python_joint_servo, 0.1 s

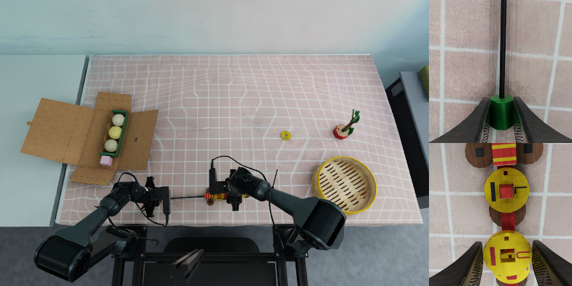R joints 50 92 -49 3 49 -42, 163 -82 48, -1 5 -100, 100 3 0, 41. L joints -19 73 -21 -22 37 84, 145 199 22, 1 -22 -98, -100 -7 0, 19. Camera 6 -21 1016, 35 0 -94, 0 -100 0
right.servo_j([0.881, 1.598, -0.847, 0.052, 0.847, -0.730])
right.gripper.move(0.041)
left.servo_j([-0.336, 1.276, -0.372, -0.379, 0.640, 1.463])
left.gripper.move(0.019)

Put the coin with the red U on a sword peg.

right.servo_j([0.894, 1.625, -0.853, 0.047, 0.818, -0.710])
right.gripper.move(0.028)
left.gripper.move(0.005)
